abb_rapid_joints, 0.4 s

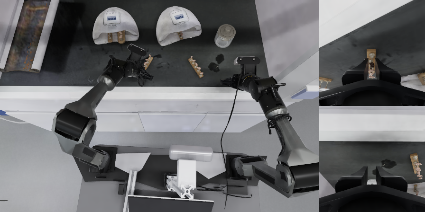R joints 11 77 -57 -4 44 10, 331 -249 97, 53 3 -85, -6 100 1, 14. L joints -19 97 -66 -5 36 10, 386 150 35, 43 -20 -88, 43 90 0, 13. Camera -44 40 852, 31 2 -95, 5 -100 0
T_ROB_R: MoveAbsJ [11.2,77.1,-56.5,-4.5,43.7,9.8], vmax, fine, tool0;
T_ROB_R: g_MoveTo 14.1;
T_ROB_L: MoveAbsJ [-18.5,97.5,-66.2,-5.3,36.0,9.8], vmax, fine, tool0;
T_ROB_L: g_MoveTo 13.3;

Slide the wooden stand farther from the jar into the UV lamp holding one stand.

T_ROB_R: g_MoveTo 14.3;
T_ROB_L: MoveAbsJ [-12.6,87.1,-51.4,-17.6,25.1,25.9], vmax, fine, tool0;
T_ROB_L: g_MoveTo 45.9;
